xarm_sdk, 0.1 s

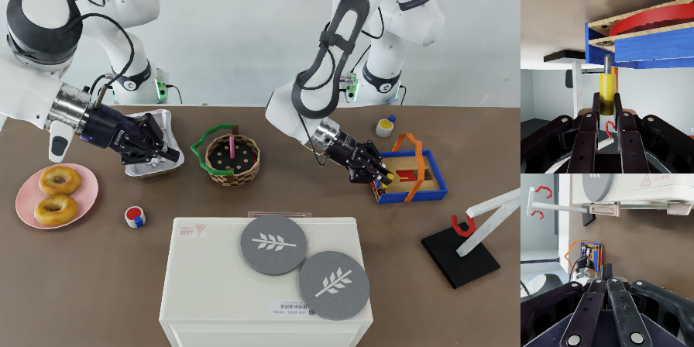R 566 -180 279, 6 85 -52, 9 -52 -85, 0. L 479 308 86, 40 85 -35, -90 43 1, 17. Camera 1059 -40 887, -59 4 -80, 2 100 3
right.set_servo_cartesian([565.9, -180.0, 279.4, -121.6, -5.9, -0.2])
right.set_gripper_position(0)
left.set_servo_cartesian([479.1, 308.0, 85.9, 177.6, 69.5, -117.5])
left.set_gripper_position(161)

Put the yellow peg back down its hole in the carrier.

right.set_servo_cartesian([565.7, -180.2, 279.3, -121.6, -5.8, -0.1])
right.set_gripper_position(2)
left.set_servo_cartesian([478.7, 307.9, 82.3, 177.7, 69.4, -117.5])
left.set_gripper_position(0)
